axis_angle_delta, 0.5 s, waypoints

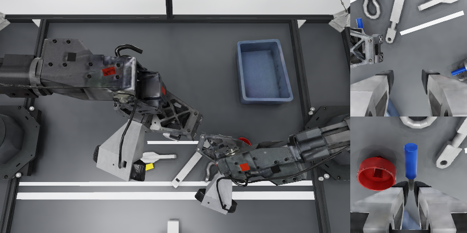R -20 -141 62, 32 -10 -94, 33 94 1, 5. L -6 2 218, -4 -23 -97, 38 90 -23, 30. Camera -130 -14 704, 29 1 -96, 0 -100 -1

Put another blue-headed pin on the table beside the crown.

right position: 7.8 3.3 -1.5; rotation: -0.76 -0.07 -0.65 1.3; gripper: 0.0
left position: 0.3 3.7 2.4; rotation: -0.63 0.11 0.77 5.8; gripper: 3.0
